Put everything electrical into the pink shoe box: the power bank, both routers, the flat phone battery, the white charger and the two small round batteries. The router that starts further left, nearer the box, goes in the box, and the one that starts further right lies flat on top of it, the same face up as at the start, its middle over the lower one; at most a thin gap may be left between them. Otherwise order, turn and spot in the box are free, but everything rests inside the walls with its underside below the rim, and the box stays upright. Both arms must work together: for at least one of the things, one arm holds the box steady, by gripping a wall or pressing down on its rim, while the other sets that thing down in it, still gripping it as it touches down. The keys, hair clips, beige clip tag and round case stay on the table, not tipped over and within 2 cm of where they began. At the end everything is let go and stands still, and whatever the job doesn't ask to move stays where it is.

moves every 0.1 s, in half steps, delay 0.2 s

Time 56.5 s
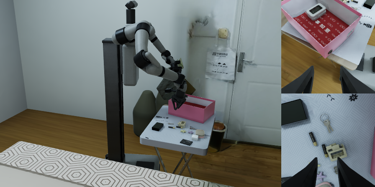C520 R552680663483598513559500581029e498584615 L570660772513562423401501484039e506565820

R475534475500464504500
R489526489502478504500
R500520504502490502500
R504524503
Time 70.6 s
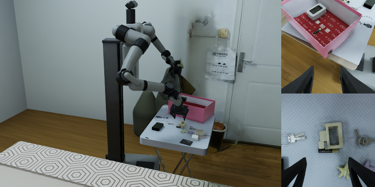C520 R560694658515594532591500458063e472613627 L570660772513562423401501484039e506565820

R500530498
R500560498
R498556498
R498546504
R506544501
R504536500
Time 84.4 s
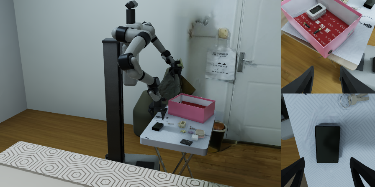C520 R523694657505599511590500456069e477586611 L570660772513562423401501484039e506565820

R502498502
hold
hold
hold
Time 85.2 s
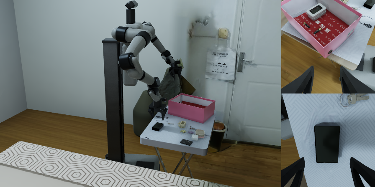C520 R524694657505599511590501456069e478587611 L570660772513562423401501484039e506565820

hold
R500528500
R500558502
R500554504
R499546508
R507548505
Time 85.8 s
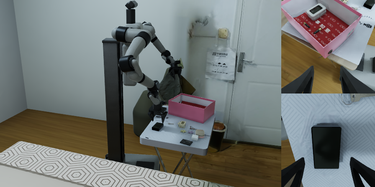C520 R523703658504599511589502455069e477592614 L570660772513562423401501484039e506565820

R506538499
R497520504
R500504504500500500468
R504500500498500498468
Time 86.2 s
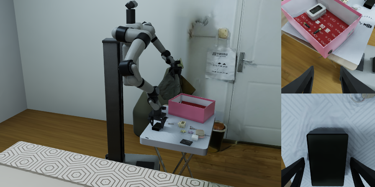C520 R523709658504599511589501455069e477597616 L570660772513562423401501484039e506565820

R502500496498500500480
R502500496498500500489
R501500494498500500489
R501500494498500500489
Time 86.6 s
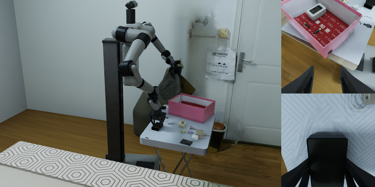C520 R524709659505599512589501455049e477597616 L570660772513562423401501484039e506565820

R501474494
R502448496
R500420502
R502410498
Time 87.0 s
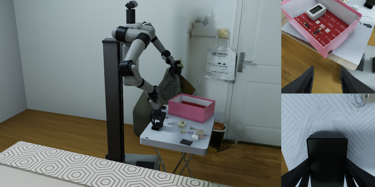C520 R524705659504599511589501455049e477594615 L570660772513562423401501484039e506565820

R498442496
R497480494
R494500497
R494500503
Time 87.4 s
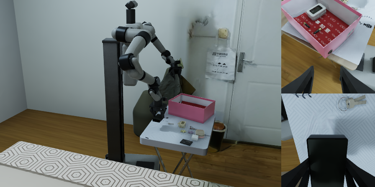C520 R525693658506599510590500456049e478587611 L570660772513562423401501484039e506565820

R494498503
R494498503
R497498504
R498498502
hold
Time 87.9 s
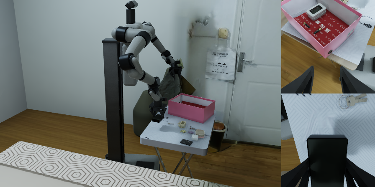C520 R524693658505599511590500455049e478587611 L570660772513562423401501484039e506565820

hold
R527470525
R552442548
R581418571
R589416570503498494490
R585422566
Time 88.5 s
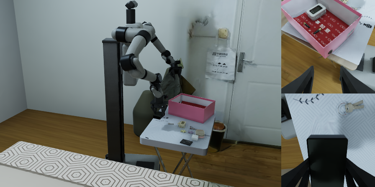C520 R532683666503599510589502454049e484589613 L570660772513562423401501484039e506565820

R587424572e582512530
R583442566502500496490e583512536
R577460555
R566476548500504496490
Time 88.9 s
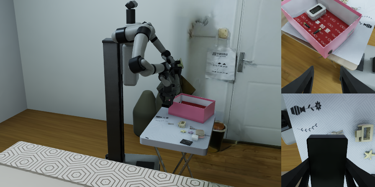C520 R545672678503599511589502455049e493593618 L570660772513562423401501484039e506565820

R541482539
R544488543502504500490
R552494544500506500490e551514542
R563492553502508498490e559514553
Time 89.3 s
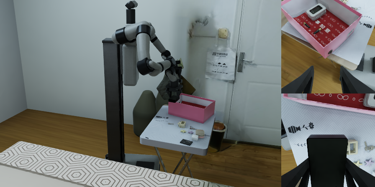C520 R555670686504599510588501452049e505597627 L570660772513562423401501484039e506565820

R551486542
R551488540502504498490
R554494544500506500490
R563494551500508498490
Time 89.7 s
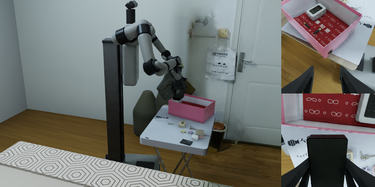C520 R563669694505599510586501449049e513599634 L570660772513562423401501484039e506565820

R548488547
R547500543502504498490
R553516538500508500490
R562522545500510498490
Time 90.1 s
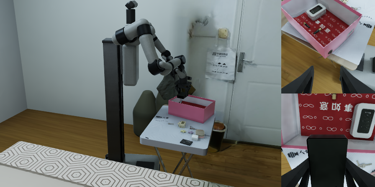C520 R573671702504600509584501445049e520602645 L570660772513562423401501484039e506565820

R544504543503504496490
R526522529e517494526
R520552514502502498490e511498523
R514574502
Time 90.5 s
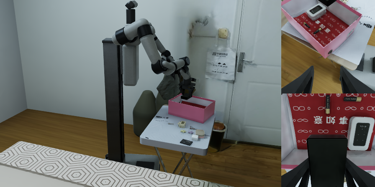C520 R580674710506599511582501443049e524603653 L570660772513562423401501484039e506565820

R507546509
R502542514
R505550509
R502558498
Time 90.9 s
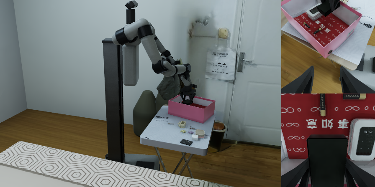C520 R582688709506599509581500441049e525604657 L570660772513562423401501484039e506565820

R494548503
R500536502
R503528510
R505522509
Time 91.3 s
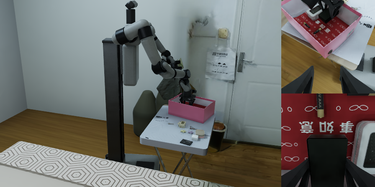C520 R580697707505600508581501441049e524606660 L570660772513562423401501484039e506565820

R502518504
R502516502
R506512503
R506510503
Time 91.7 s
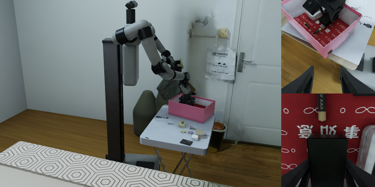C520 R580702708505600508581501442049e524607662 L570660772513562423401501484039e506565820

R505508505
R504508503
R504506503
R504504503502500498515
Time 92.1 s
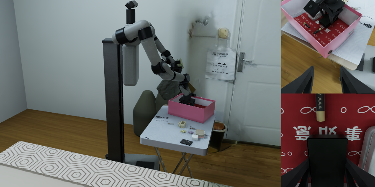C520 R580704708506599509581501442049e524607663 L570660772513562423401501484039e506565820

R502502502502502498515
R502502502502500498512
hold
R504498502
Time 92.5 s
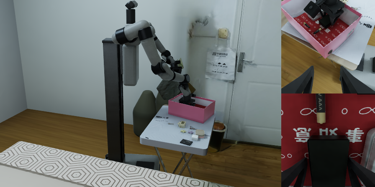C520 R580704708506599509581501441062e524607664 L570660772513562423401501484039e506565820

R504498500
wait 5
R500484500
R500468500
R498442500
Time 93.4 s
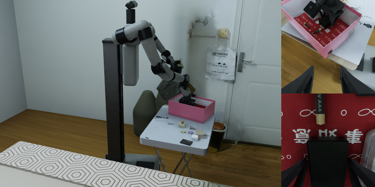C520 R581703709507599510581500442062e524607663 L570660772513562423401501484039e506565820

R497426492
R496412484498492502505
R495406474496484502505
R489424445494472503500
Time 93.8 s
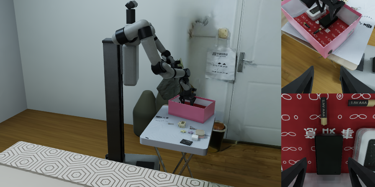C520 R581689710507599511582500443064e525603656 L570660772513562423401501484039e506565820

R487442425494464503500
R485472409494466503500
R488488405494470501500
R491496429496476500500
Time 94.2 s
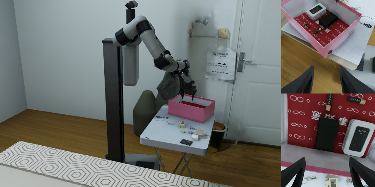C520 R579677699504599511593501463066e526591644 L570660772513562423401501484039e506565820

R488498431496476502500
R487498427496472500500
R490496437496476500500
R489498427494478501500
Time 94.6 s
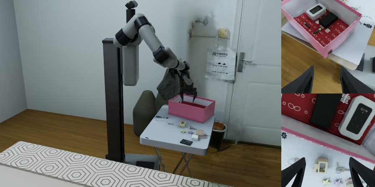C520 R576677685501599510599501484066e524579633 L570660772513562423401501484039e506565820

R487500425496472500500
R486500433496476500500
R487500425494478501500
R487500423494472501500
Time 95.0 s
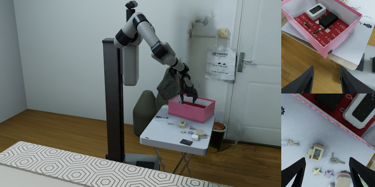C520 R574676673500600509600500502066e520572628 L570660772513562423401501484039e506565820

R488500433496476500500
R489500425494478501500
R485502425496472500500
R484502433496476500500
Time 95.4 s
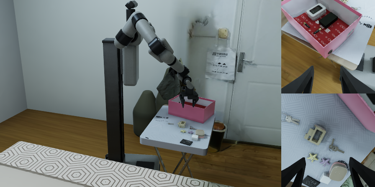C520 R573676663499600507598499519066e517567624 L570660772513562423401501484039e506565820

R485504425494480501500
R485504425496474500500
R486504433496476500500
R483506427494478501500
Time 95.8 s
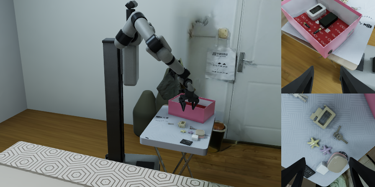C520 R570677649498600505592499539066e513563621 L570660772513562423401501484039e506565820

R485508427496472500500
R488508437498478500500
R488506431498478498500
R488506431498472498500
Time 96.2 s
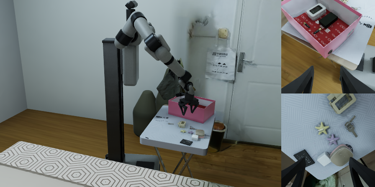C520 R568678636498600503583500555066e512562620 L570660772513562423401501484039e506565820

R489508439498478498500
R486510435498478498500
R486512433498472500500
R489512439498478500500
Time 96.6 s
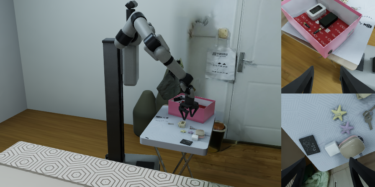C520 R566679623499600501571500570066e511563620 L570660772513562423401501484039e506565820

R490522449498478498500
R491532461500474498500
R490536465500476500500
R492522481500488502500
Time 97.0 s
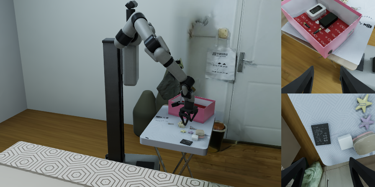C520 R564683612500600499560501580066e512565620 L570660772513562423401501484039e506565820

R496522500
R501526508502498500500e502526504
R501530506
R490528501
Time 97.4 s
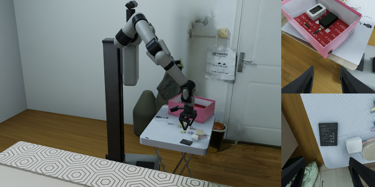C520 R564688610501600499555501584066e515571622 L570660772513562423401501484039e506565820

R492524501500498502500
R498518502
R500516504
R498516504
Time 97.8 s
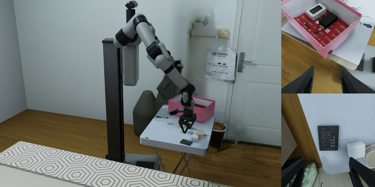C520 R563692610500600499554501584066e515575624 L570660772513562423401501484039e506565820

R496516502502498500500
R498510502
R498504502
hold
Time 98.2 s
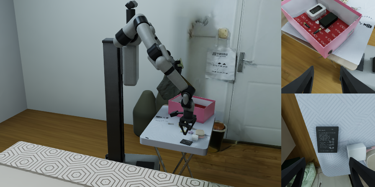C520 R563694610500600499553501585066e516577624 L570660772513562423401501484039e506565820

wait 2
Re478510483
Re458524467
R490504499e445534462
R474510485497502504500e440544467
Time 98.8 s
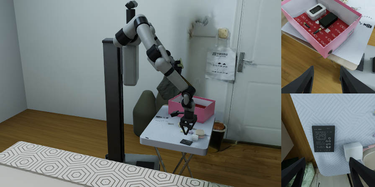C520 R567693613502600502552497585066e513579623 L570660772513562423401501484039e506565820

R476508481493498505500e436552473
R480504484493496505500e435560482
R482502484495496505500e437568492
R483498480494498503500e436578502
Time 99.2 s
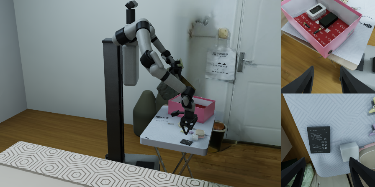C520 R566694613501600503554497584066e506586619 L570660772513562423401501484039e506565820

R495492474492498499500e435590512
R501486472492498499500e437590516
R500484466490498497500e441580515
R496486466490498497500e445574515
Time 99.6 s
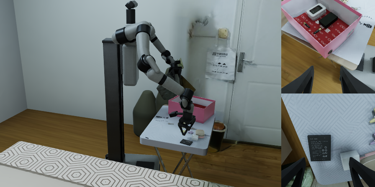C520 R564696614499600504553497585066e502592619 L570660772513562423401501484039e506565820

R489488461490500499500
R489488455488500499500
R494484454488500499500e459548509
R501480456488500497500e461548509
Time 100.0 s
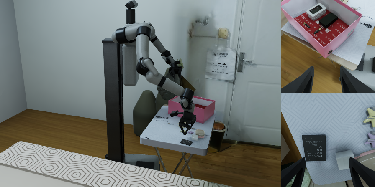C520 R563697616499600505553496585066e500595620 L570660772513562423401501484039e506565820

R497482456488500497500
R491486463488498499500
R491486457488500499500e468530504
R494482454488500497500e470528504
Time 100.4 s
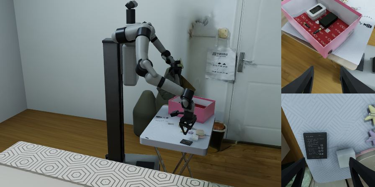C520 R564696616499600505553496585066e499598620 L570660772513562423401501484039e506565820

R496484454486500498500
R490486453486500500500
R495486462492502499500
R504484469494502497500
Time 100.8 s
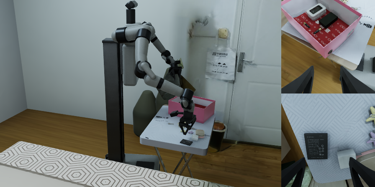C520 R563696614499600503552498585066e497600621 L570660772513562423401501484039e506565820

R505486477494502497500
R505490487
R503496494
R502498496
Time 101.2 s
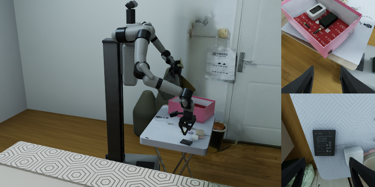C520 R563695611500600500552500585066e496601621 L570660772513562423401501484039e506565820

R504496498
R502496498
hold
hold
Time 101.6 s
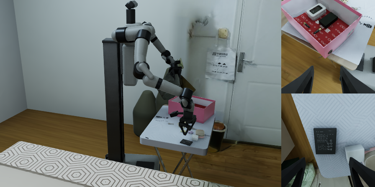C520 R564694611500600500553500585066e496601621 L570660772513562423401501484039e506565820

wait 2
R500524498
R500548496
R498558502
R505552509
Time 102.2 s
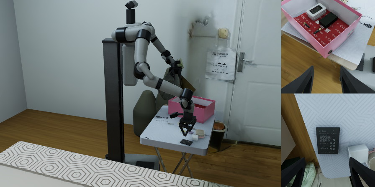C520 R562699608499600498553502585066e498602622 L570660772513562423401501484039e506565820

R513540507
R514530502
R515518504
R511510507
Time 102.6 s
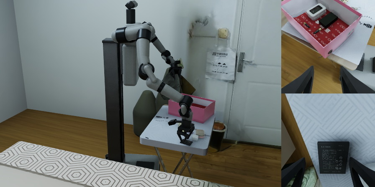C520 R561709608499600499553502585066e504604628 L570660772513562423401501484039e506565820

R511502505502498498468
R508500501500498498468
R506498501500500498480
R504498502500500498489
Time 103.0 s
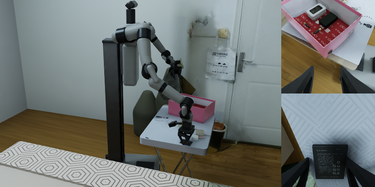C520 R562710609499600500553501585046e507604630 L570660772513562423401501484039e506565820

R506498501500500498489
R504500502500500498489
R504474502
R500448500
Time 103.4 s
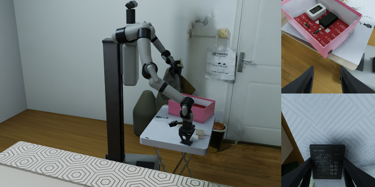C520 R563709610500600500553500585046e505604628 L570660772513562423401501484039e506565820

R493424493
R488414485
R490446487e472470465
R491482491e494480485
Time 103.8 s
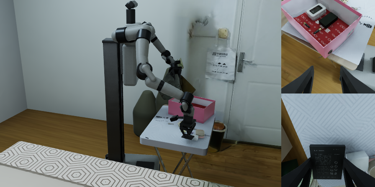C520 R564697611501600500553499585046e499602623 L570660772513562423401501484039e506565820

R491502493
hold
hold
hold
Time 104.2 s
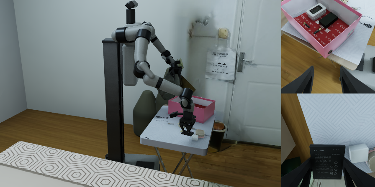C520 R563694610500600499554501584046e494599619 L570660772513562423401501484039e506565820

R505484526500514500490
R508470553500528500490
R504474552500524502490
R501474540498524502490
R503470540496530502490
R505472546502522500490
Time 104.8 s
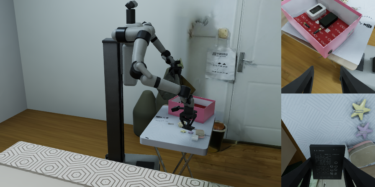C520 R565690619500600499567501574046e490600618 L570660772513562423401501483039e506565820

R505474546500524500490
R506470550498532500490
R504472550500524500490
R506472548502524500490
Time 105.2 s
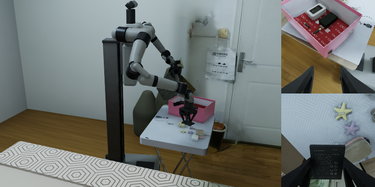C520 R567683631500600499582500558046e485601618 L570660772513562423401501483039e506565820

R506470550500532502490
R508472549502524500490
R509474557502522500490
R507476560500530502490e506514513
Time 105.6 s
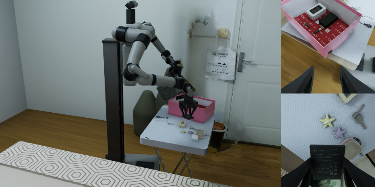C520 R569678639501600499590500544046e483603619 L570660772513562423401501483039e506565820

R507480560502522500490e511506509
R511482555500522498490
R520476552496532497490
R517480558500524498490
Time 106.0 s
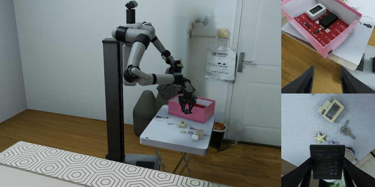C520 R569676648498600499597502525045e484607622 L570660772513562423401501484039e506565820

R514486565504522500490e532506518
R518488562500530498490e543500519
R520486548498524496490
R522488552500524498490
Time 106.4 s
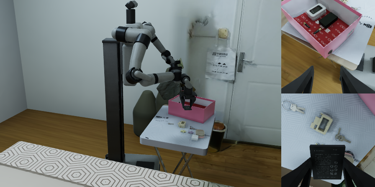C520 R570675662498600500600502506045e488611628 L570660772513562423401501484039e506565820

R519492560500530500490e547508535
R513494559502524500490e547496524
R519488556500524496490
R527486555498532496490
